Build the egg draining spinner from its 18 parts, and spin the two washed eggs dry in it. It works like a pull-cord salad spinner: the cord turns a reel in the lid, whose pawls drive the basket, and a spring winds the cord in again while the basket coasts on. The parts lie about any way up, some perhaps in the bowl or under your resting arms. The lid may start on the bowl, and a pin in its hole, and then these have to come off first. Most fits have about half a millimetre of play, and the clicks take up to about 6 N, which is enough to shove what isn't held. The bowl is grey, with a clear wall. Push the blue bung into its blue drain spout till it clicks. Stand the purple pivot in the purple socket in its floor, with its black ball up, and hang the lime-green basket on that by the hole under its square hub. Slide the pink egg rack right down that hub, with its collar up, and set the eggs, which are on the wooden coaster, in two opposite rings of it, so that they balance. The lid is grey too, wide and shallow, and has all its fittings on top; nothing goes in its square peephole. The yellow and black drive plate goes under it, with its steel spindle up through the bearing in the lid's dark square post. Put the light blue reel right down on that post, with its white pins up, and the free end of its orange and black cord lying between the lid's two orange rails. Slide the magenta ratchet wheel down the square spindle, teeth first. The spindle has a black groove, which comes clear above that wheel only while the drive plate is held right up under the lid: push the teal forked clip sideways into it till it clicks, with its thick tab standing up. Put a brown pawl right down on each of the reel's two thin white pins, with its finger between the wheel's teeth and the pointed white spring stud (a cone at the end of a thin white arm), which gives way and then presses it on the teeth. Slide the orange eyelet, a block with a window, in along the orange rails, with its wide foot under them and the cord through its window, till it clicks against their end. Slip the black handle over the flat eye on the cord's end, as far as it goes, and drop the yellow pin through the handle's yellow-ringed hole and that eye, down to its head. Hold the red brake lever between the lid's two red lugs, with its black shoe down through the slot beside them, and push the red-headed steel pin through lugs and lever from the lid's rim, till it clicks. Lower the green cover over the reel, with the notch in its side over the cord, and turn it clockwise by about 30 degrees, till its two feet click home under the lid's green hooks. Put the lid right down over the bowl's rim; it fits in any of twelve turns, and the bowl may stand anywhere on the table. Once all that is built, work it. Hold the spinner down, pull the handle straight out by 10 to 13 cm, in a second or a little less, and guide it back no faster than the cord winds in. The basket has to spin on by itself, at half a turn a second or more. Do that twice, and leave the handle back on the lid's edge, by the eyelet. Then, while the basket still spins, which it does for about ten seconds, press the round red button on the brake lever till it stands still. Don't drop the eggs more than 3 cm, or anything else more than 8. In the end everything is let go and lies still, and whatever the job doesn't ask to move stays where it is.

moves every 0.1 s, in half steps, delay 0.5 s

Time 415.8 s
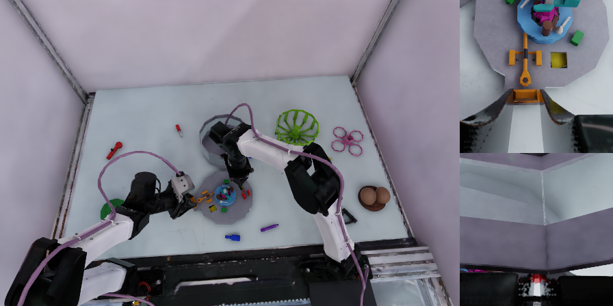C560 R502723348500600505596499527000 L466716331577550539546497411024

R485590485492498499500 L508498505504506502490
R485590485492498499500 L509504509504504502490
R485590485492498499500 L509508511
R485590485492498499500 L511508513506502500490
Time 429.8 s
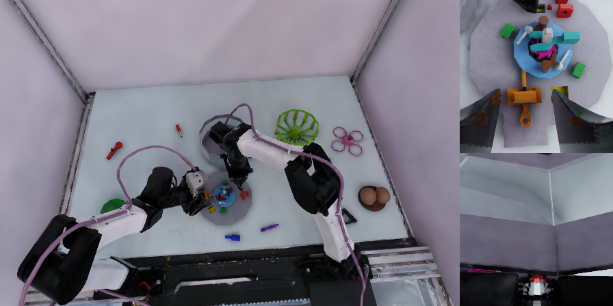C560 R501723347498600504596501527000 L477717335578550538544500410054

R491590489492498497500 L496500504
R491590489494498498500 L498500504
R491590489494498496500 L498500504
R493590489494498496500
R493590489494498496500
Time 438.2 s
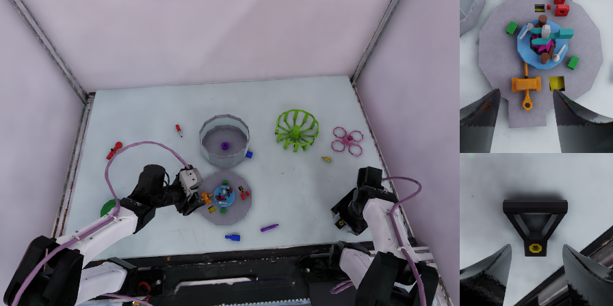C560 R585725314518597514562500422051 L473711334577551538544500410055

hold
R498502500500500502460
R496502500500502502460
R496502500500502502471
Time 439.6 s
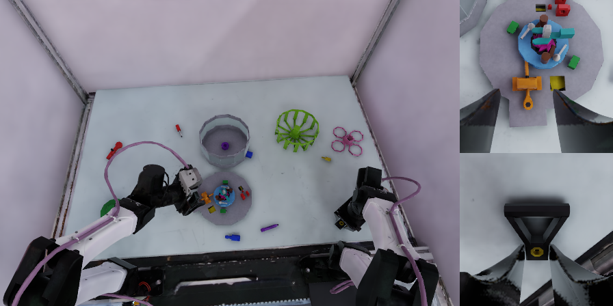C560 R585726315518597514562500422023 L471710334576551540546500411055

R452446500500468500490 L442480495479468506500
R448440502502466500490 L434470499482464505500
R444438499500466500490 L430472494479462506500
R450448498500470500490 L445480491480468504500
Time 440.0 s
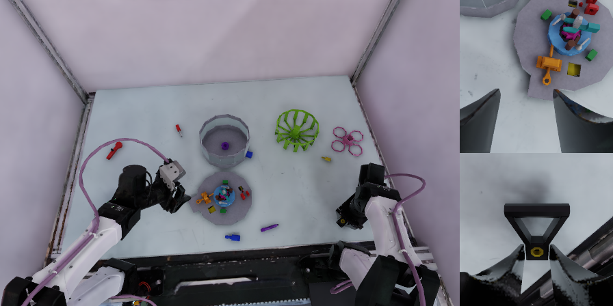C560 R585721315518597514562500422023 L459704335565554553564498423055

R446442502502468500490 L434472493482464505500
R446444498500468500490 L431472490480462504500
R454450498500472500490 L445478491482468505500
R448448502502468498490 L434472493482464505500
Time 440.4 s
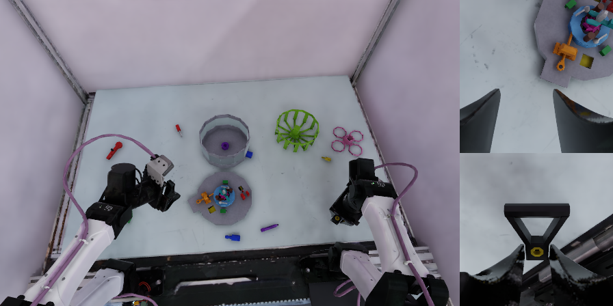C560 R577714316514597517575501434023 L450701335555560559576494435055

R444454499500466498490 L433472489480462504500
R450462496500470498490 L443476489482468505500
R450462502502468498490 L435470491482464505500
R452466502502468498490 L433474487480462504500
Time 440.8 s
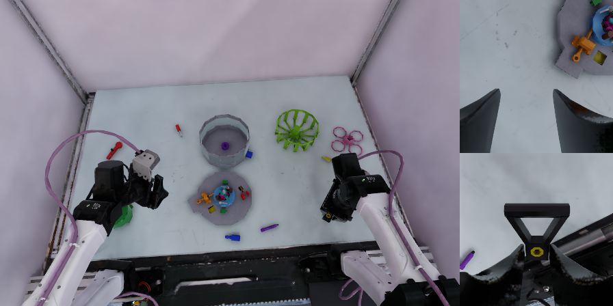C560 R568708316510597520587501450023 L440697335542566563587492451055

R460470503502472498490 L445480488482470503500
R453470506504468498490 L435476489482464505500
R449472506504464498490 L431476484478462504500
R455474506504466498490 L445480488482468505500
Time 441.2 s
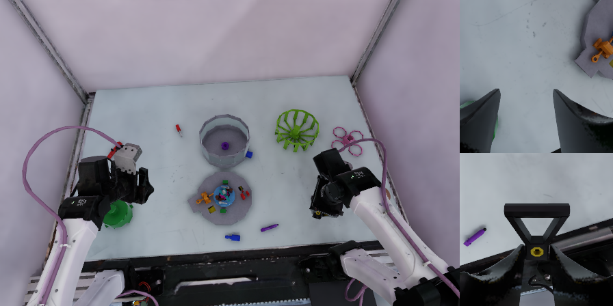C560 R560703317506597522594502467023 L430693335529570565594491468055

R449476508504462498490 L435474487482464505500
R445478512506458500490 L431474482480462504500
R449478512506464502490 L443478485482468503500
R441478515508460505490 L433474487482464505500
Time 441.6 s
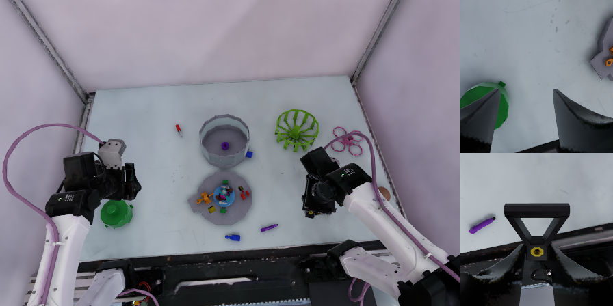C560 R553701317503598522598502481023 L421689334517575564598492484055

R434478517510456505490 L433476483480462504500
R441478515510462505490 L445478486482468503500
R430480516509456507490 L443476487484468503500
R426480516507454507490 L449480484484470503500
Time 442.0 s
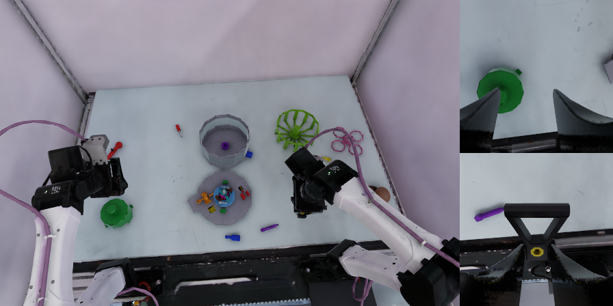C560 R546701316500598521600500498023 L411685333504579561600493502055

R439478515507462507490 L463484487486478501500
R435478515507460507490 L477490490490484501500
R441478513509462509490 L493498491492492499500
R437478513507460507490 L499500492494496500500
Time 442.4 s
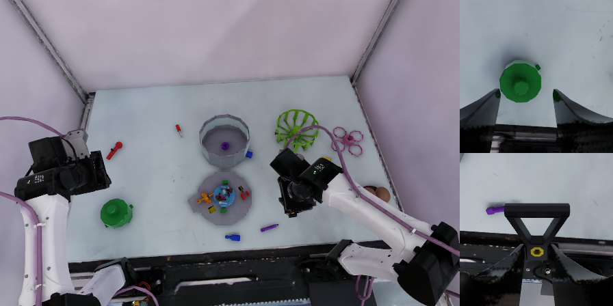C560 R539701317497598521599500516023 L401681332492583555598496520055

R447480512507470509490 L500498496
R453480512507474507490
R459478511507476509490
R457476509507476507490
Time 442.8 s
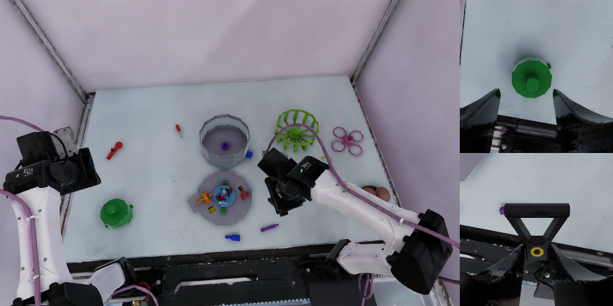C560 R532701318493598520595500532023 L395679331486585550595498530055

R457478509507476509490
R459478509505478506490
R461480509505478506490
R459478509505478506490
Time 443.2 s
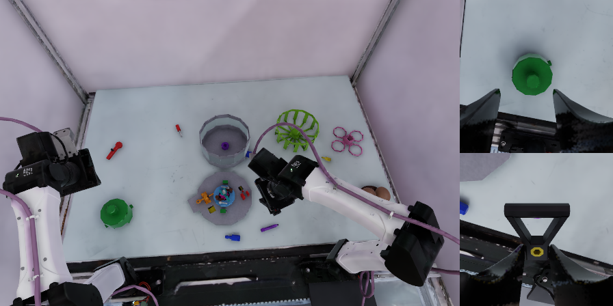C560 R527701319491598519590500543023 L395679330486586549595498531055

R465480505505482506490
R472480504505486508490
R477480506505490508490
R479478506507490509490
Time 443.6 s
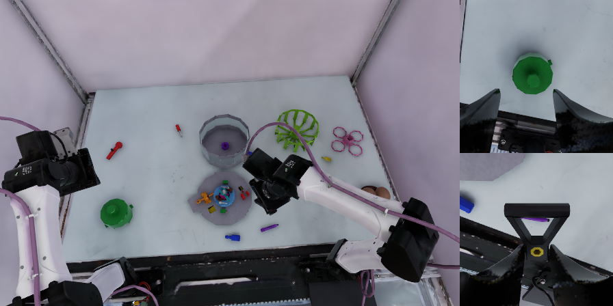C560 R524701319489598518586500550023 L395679330485586548595499531055

R479478506507492507490
R481480507505492506490
R484480505505494506490
R488486505504496504490
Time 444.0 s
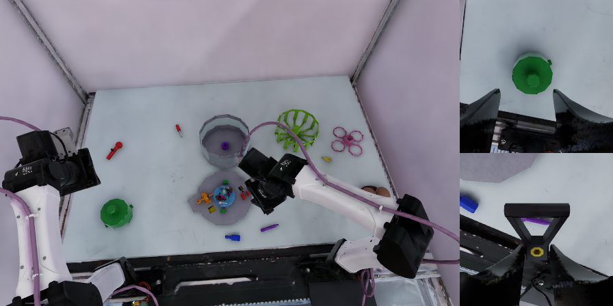C560 R522701319488598518584501555023 L395679330485586548595499531055

R494494502
R498496500
hold
R476498500502484500490 L498500502
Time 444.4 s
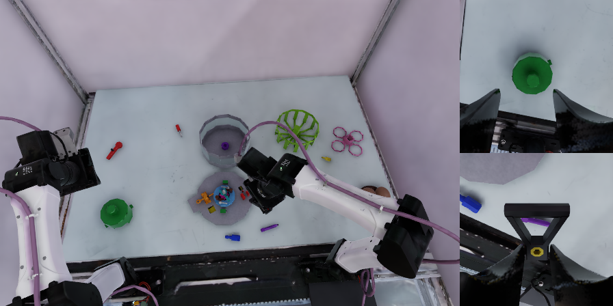C560 R520699320486597519582501557023 L395679330485586548595499531055

R452498502502468502490
R431498504502456500490
R423506506500450500490
R425508506500448498490
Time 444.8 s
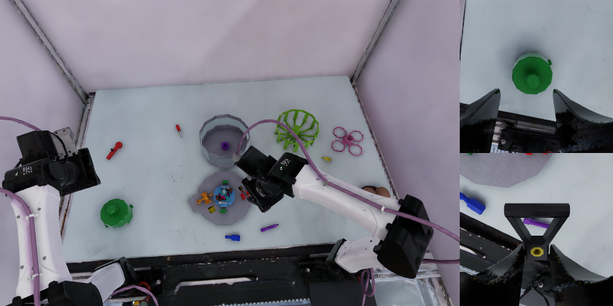C560 R519698320484597520581501558024 L395679330485586548595499531055

R425508504500446498490
R425504504500444500490
R425506504500444500490
R429508504500442498490
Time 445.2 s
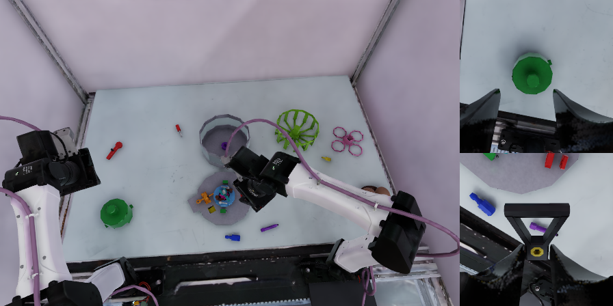C560 R512697320480596518572502569023 L395679330485586548595499531055

R432512502500442498490
R434516499500442496490
R438520495498442494490
R438524495498442494490
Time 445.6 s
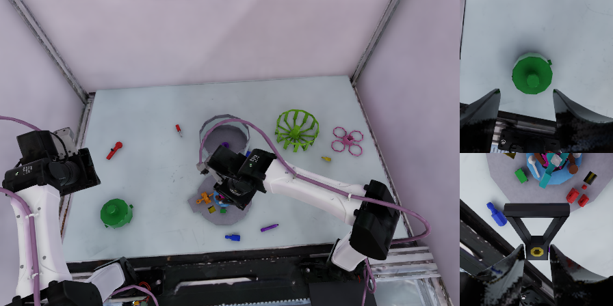C560 R500697322476596514552501585023 L395679330485586548595499531055

R440528495497442492490
R442536495497442492490
R442540493497442492490
R443546491497442492490
